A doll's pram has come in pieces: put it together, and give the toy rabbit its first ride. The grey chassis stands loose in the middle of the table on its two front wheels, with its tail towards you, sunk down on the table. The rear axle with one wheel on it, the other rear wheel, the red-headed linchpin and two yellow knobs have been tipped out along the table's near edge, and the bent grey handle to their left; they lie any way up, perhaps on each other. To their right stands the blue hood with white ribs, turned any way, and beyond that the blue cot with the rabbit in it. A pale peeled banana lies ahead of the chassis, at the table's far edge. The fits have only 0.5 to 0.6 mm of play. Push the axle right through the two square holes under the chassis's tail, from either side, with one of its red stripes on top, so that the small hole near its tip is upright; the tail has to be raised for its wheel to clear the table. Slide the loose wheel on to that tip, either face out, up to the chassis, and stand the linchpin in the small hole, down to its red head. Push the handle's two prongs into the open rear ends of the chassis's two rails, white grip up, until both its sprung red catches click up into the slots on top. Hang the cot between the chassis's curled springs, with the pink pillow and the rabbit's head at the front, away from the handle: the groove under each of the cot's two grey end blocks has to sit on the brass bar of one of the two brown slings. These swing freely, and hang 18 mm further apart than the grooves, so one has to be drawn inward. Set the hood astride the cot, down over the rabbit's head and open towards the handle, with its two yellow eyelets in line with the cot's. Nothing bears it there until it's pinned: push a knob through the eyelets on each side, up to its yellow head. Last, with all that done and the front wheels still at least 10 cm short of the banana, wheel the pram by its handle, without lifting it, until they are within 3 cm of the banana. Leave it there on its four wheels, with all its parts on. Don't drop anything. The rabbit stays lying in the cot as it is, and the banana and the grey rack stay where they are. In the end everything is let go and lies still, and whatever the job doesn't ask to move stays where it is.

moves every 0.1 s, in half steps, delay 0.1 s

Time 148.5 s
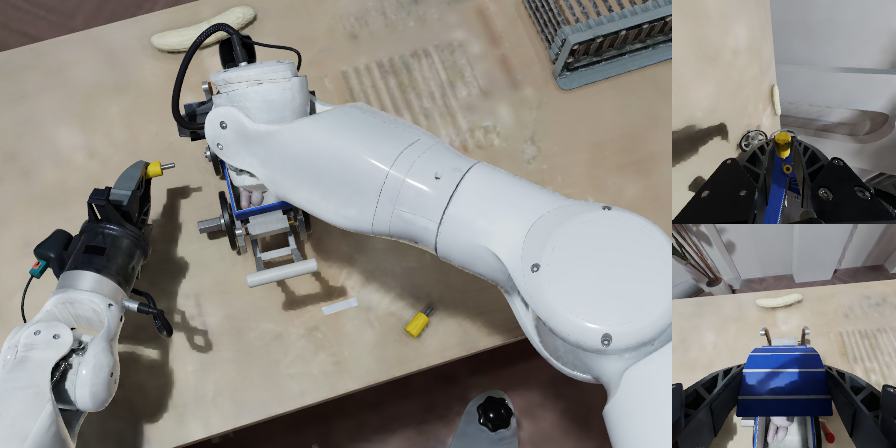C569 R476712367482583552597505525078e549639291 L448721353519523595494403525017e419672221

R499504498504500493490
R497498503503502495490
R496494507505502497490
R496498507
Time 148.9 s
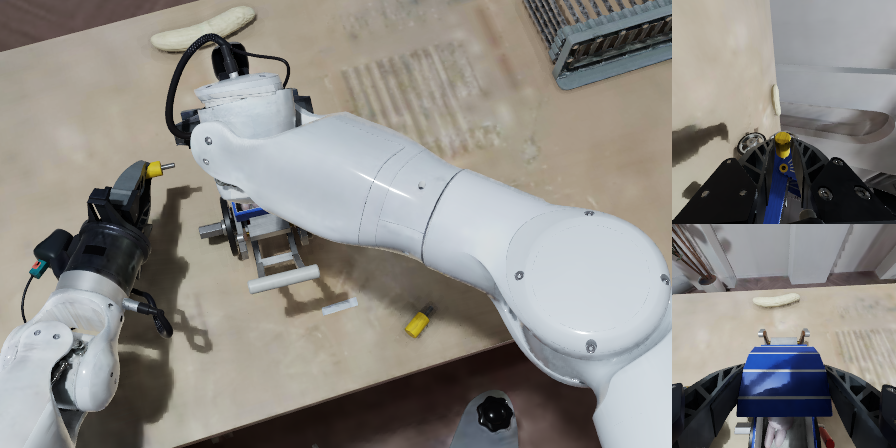C569 R476713367486583555597500524078e547640290 L448721353519523595494403525017e419672221

R498502506
R499504504
hold
hold
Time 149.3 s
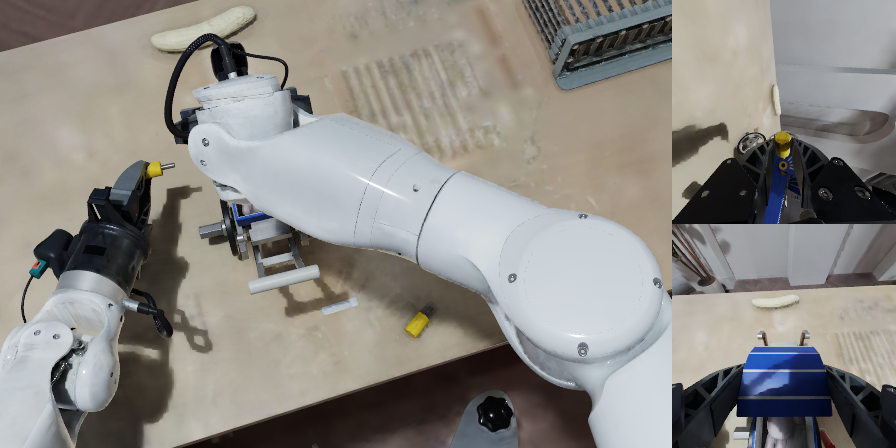C569 R475714368486582555597500524078e546640289 L448721353519523595494403525017e419672221

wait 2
R498494499498498499490
R499492496494498498490
R499490496
R499490496
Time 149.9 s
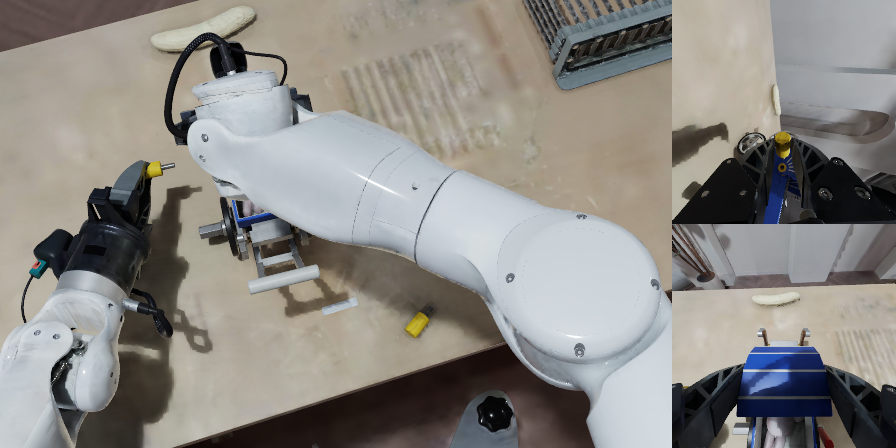C569 R476714367487584553597499525078e546640289 L448721353519523595494403525017e419672221

R499494496
R500496500
R501496502
R501496502
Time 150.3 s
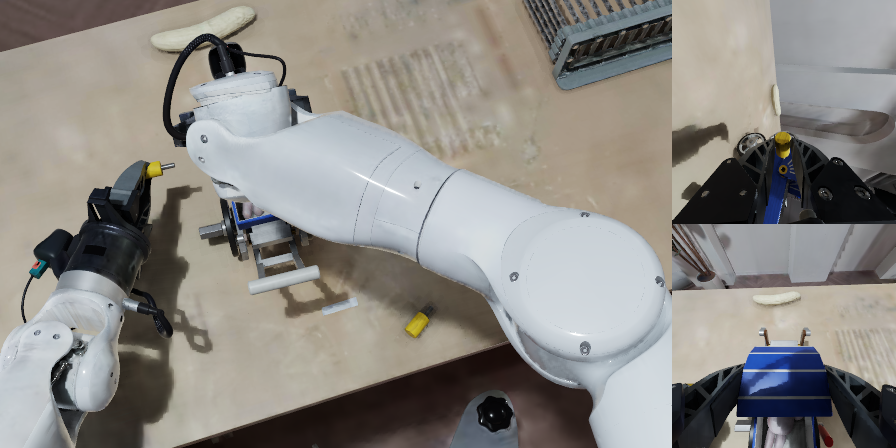C569 R476713366487584553597499525078e546640290 L448721353519523595494403525017e419672221

R499496502
R499496502
R499496502
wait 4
R502500499
R503500497
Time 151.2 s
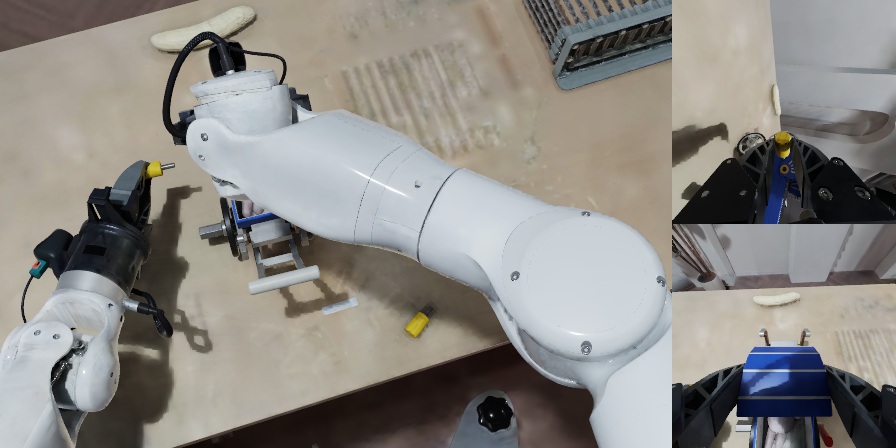C569 R476713367487584553597500525078e547639290 L448721353519523595494403525017e419672221

R501500496
hold
hold
hold
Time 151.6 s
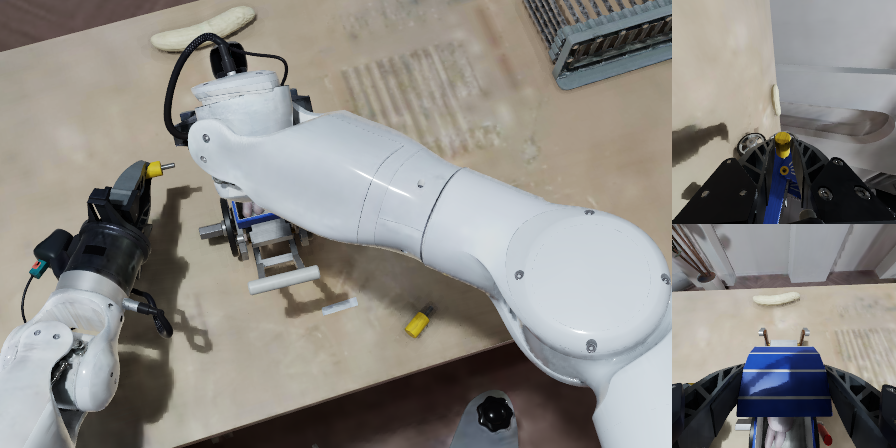C569 R476713366487584553597500525078e547639290 L448721353519523595494403525017e419672221

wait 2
L514500508501500498490
L527502514
L533500515501502498490
L530500512
L520500510
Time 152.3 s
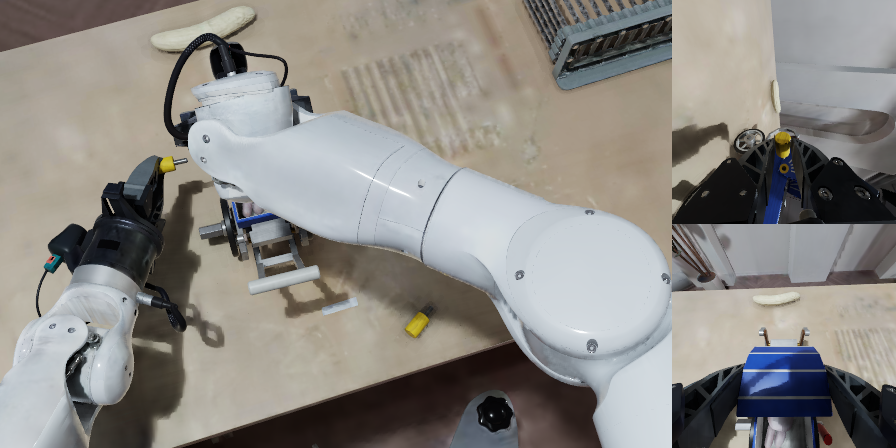C569 R476713366487584553597500525078e547639290 L452721355520523595493403525017e421673223

L517500507
L517500505
L517500505
L520500503
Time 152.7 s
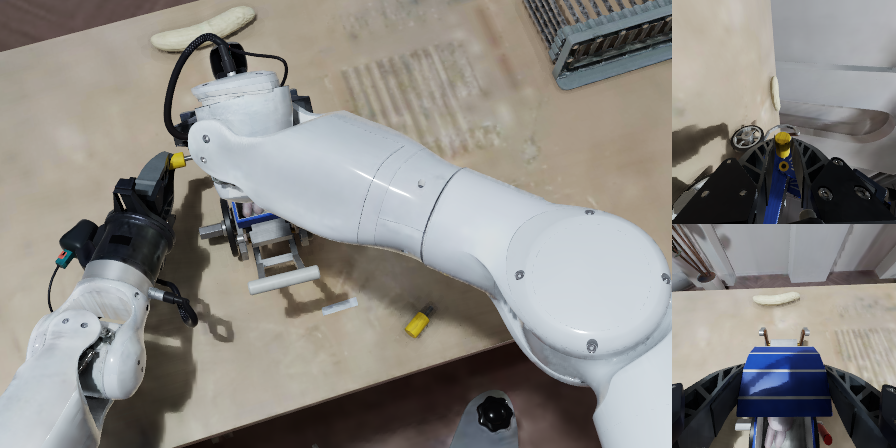C569 R476713366487584553597500525078e547639290 L455721356520523595493403525017e422674224

L515498504
L512500503
L506500502
hold
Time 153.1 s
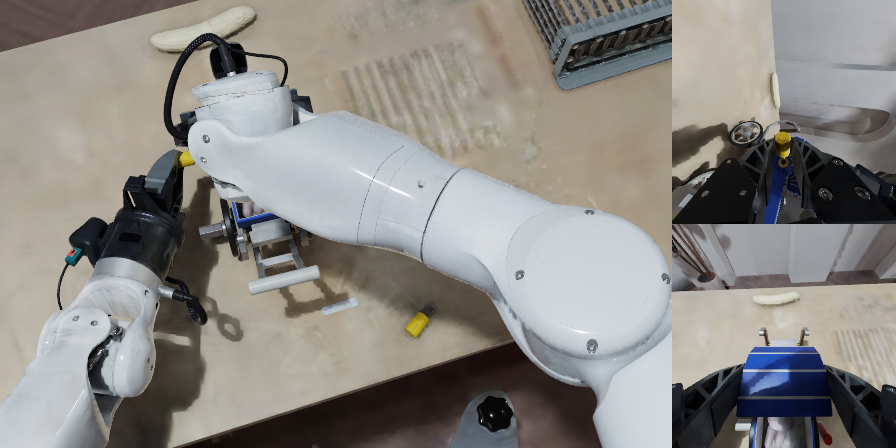C569 R476713366487584553597500525078e547639290 L457721357520523595493403525017e423674225

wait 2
L506500502
L510498503
L512498503502500499490
L514498504
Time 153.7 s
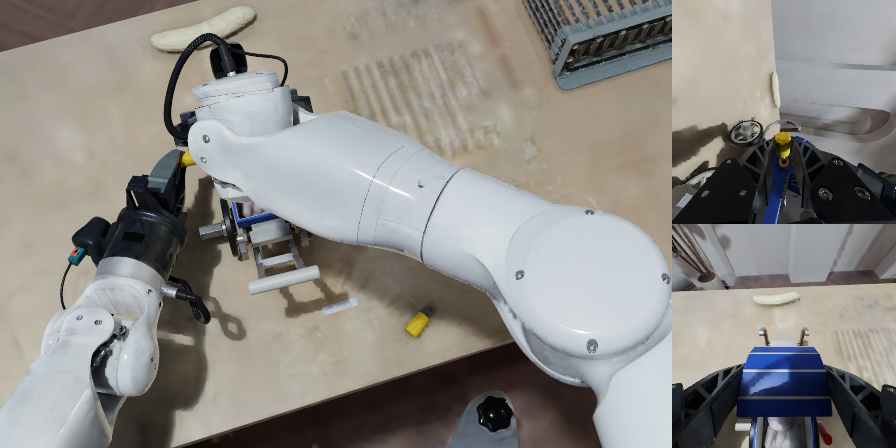C569 R476713366487584553597500525078e547639290 L458721357520523595493403524017e424675225

L512500501
L510502501
L510502501
L510502501
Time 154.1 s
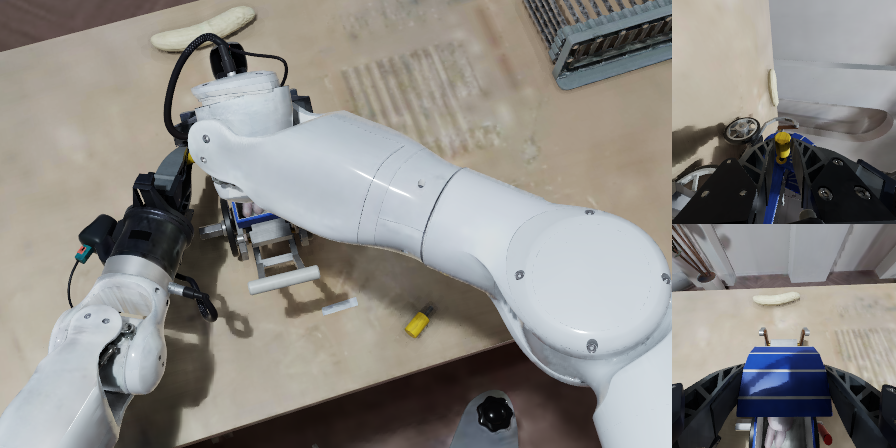C569 R476713366487584553597500525078e547639290 L460720358520522596493403524017e424675226

L508502500
L510500501
L512500501
L512500501
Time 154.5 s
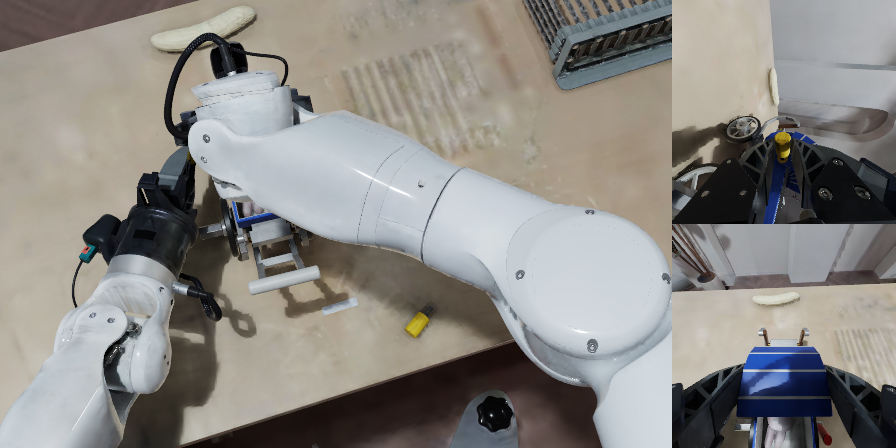C569 R476713366487584553597500525078e547639290 L461721358520522596493403524017e425675226

L512500501
L508500500
hold
hold
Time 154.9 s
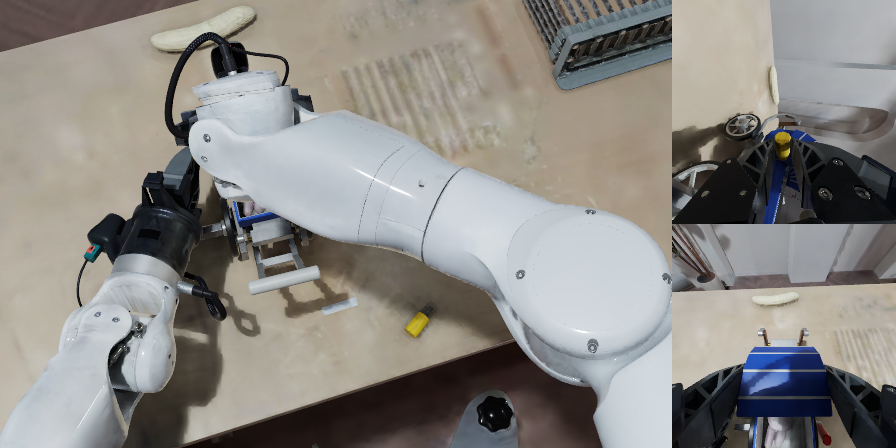C569 R476713366487584553597500525078e547639290 L462721358520522596493403524017e425676227

L502500501
L501500498498502501490
L504500499
L504500501
L508500502
L512500503
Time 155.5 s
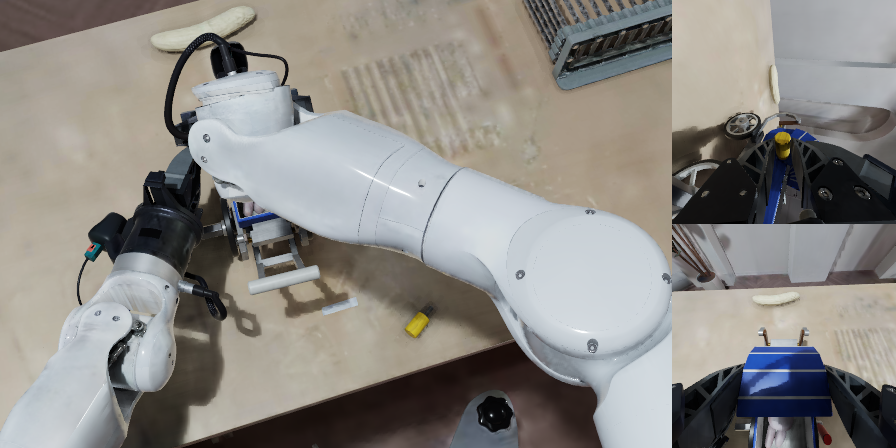C569 R476713366487584553597500525078e547639290 L462721358520523595494403525017e425675227

L514500504
L514500504
L508500502
L506502500
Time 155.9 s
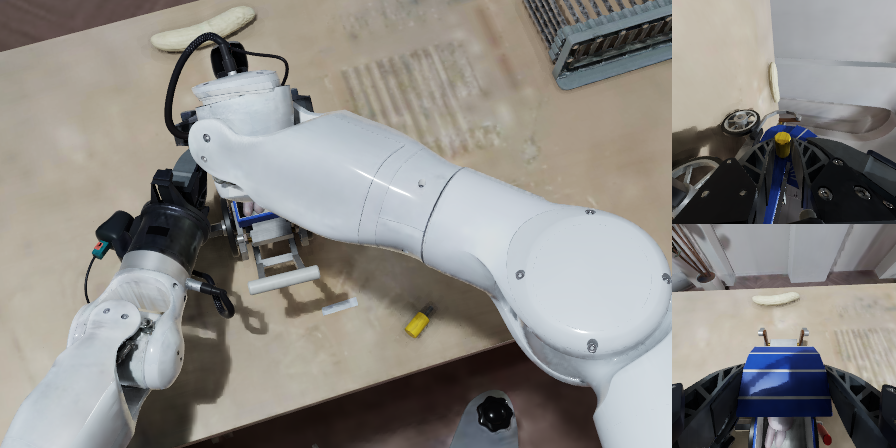C569 R476713366487584553597500525078e547639290 L464721359520523595494403525017e426676227

L504502499
L504500499
L504500499
L504500499
L504500499
L504500499
L504500499
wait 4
R500500500502500501514
R500500500502500501512
R501500498500500500508
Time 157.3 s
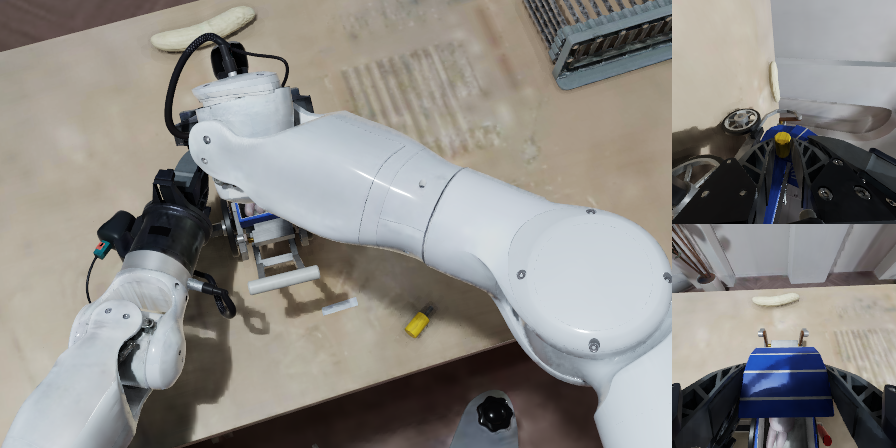C569 R476712366487583554597500525084e548639290 L465721358521523595494403525017e426676228

hold
R504500501 L498500501
hold
R506478487 L496500501
R509456473 L496500501
R537444471499506504500 L496500501
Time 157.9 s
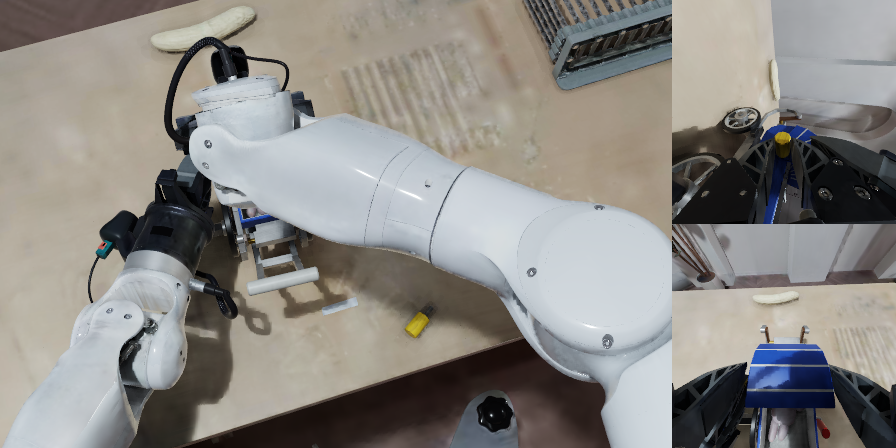C569 R477710364487584553597499524088e551638291 L465721358521523595494403525017e426676228

R564446471498512506500 L496500501
R574456480498514506500 L496500501
R567466483498512506500
R567472483498512506500
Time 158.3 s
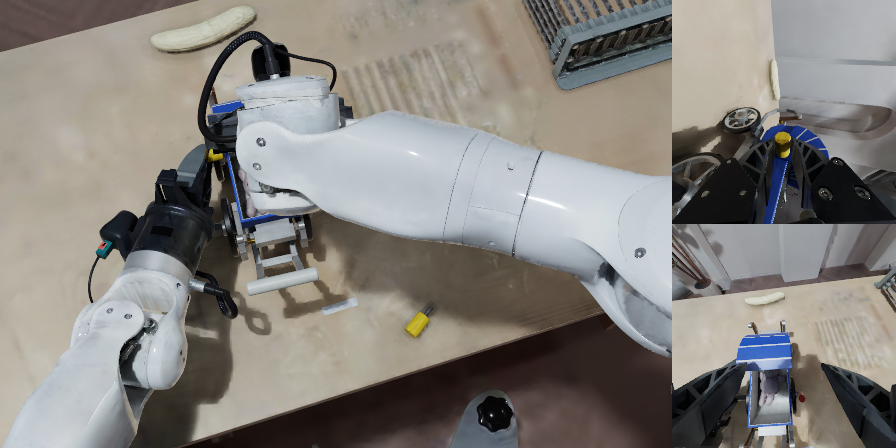C569 R488701358488584553599503517088e566633294 L465721358521523595494403525017e426676228

R542482491499506504500
R541488486499510504500
R556490476497516505500
R569488473497518505500
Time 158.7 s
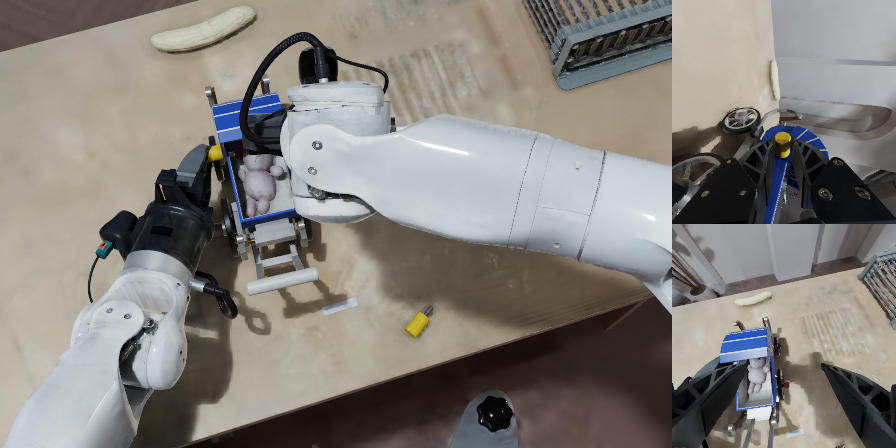C569 R498698354489585552599507509088e577632293 L465721358521523595494403525017e426676228

R541490486499510504500
R537500479497512503460
R551506466493518504460
R560510460493522504467
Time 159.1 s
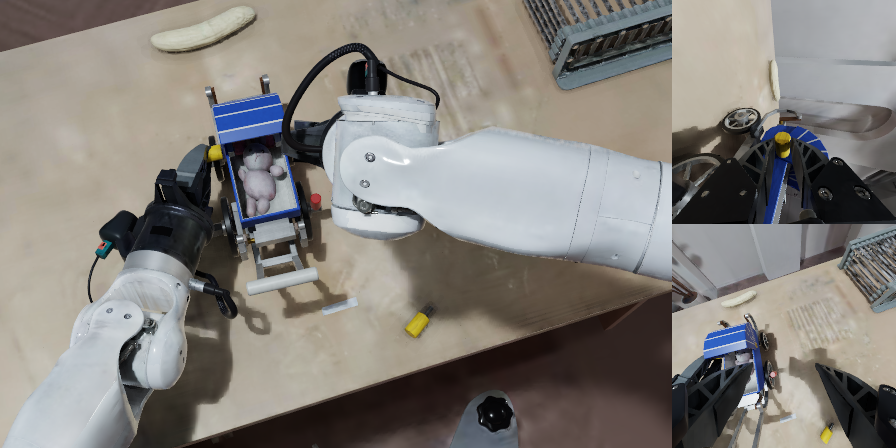C569 R508697349492586551599511498065e586632291 L465721358521523595494403525017e426676228

R555520457493524504485
R550528451489524503495
R545528456489520501500e528492489
R539532456489520501500e520490493
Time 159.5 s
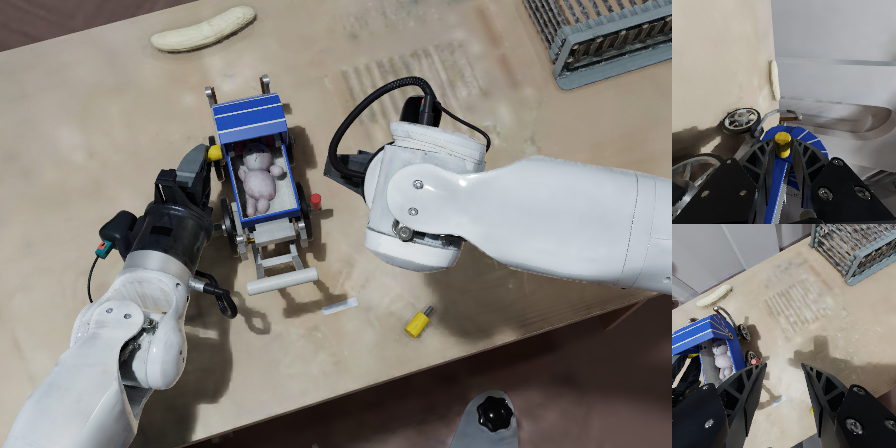C569 R519701339497589546597513480041e595633289 L465721358521523595494403525017e426676228

R539538455490524499500
R534538457490522497500
R525546455490520497500
R519554453488520499500
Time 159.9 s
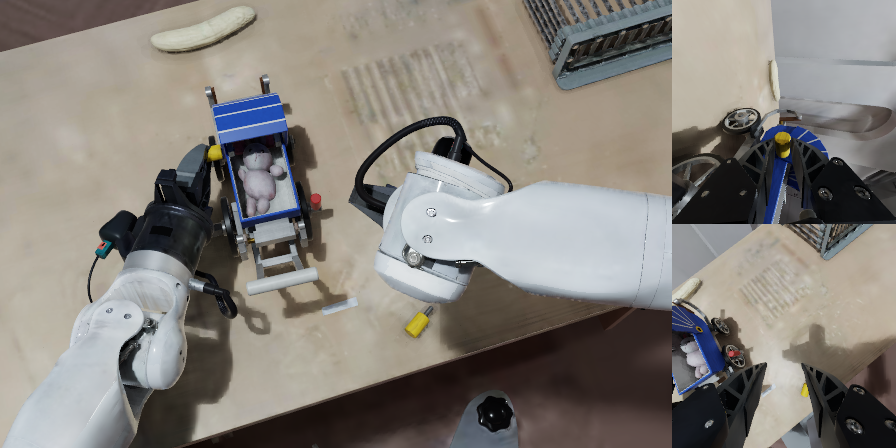C569 R525708331504592540592512464041e597633288 L465721358521523595494403525017e426676228

R518558449486520498500e493504502
R509558453488518497500e483502508
R501556459491516495500
R496556462490516497500
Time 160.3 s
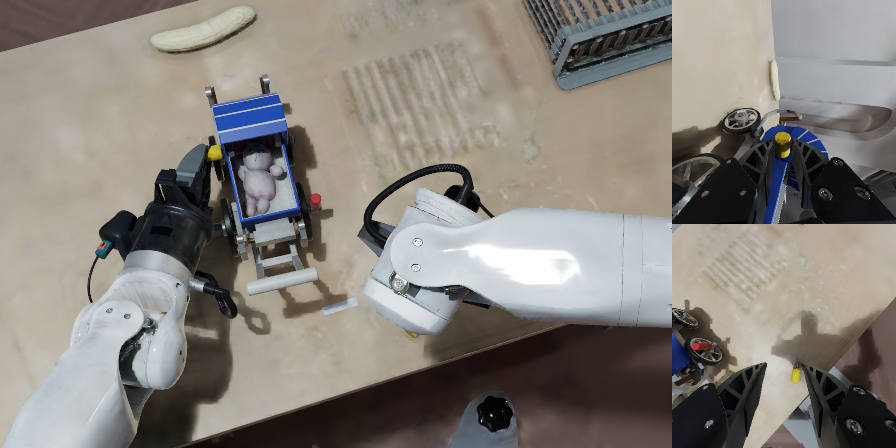C569 R527719321510595531586508450041e596635288 L465721358521523595494403525017e426676228

R501542473493510496500
R500532477495506497500
R499532479496508499500
R499532479494508498500
